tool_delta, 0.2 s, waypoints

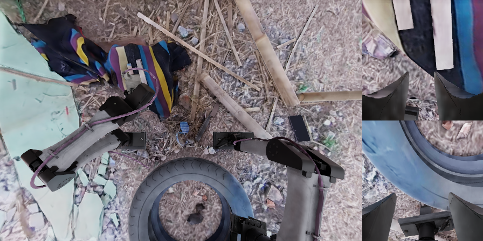R 240 554 -350, -7 94 -33, -97 1 24, 73. L -193 659 131, -13 86 49, 99 7 14, 34. Camera 854, 1 100 7, 100 -1 0

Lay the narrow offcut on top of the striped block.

R500500500500500500499 L478518474495497498501
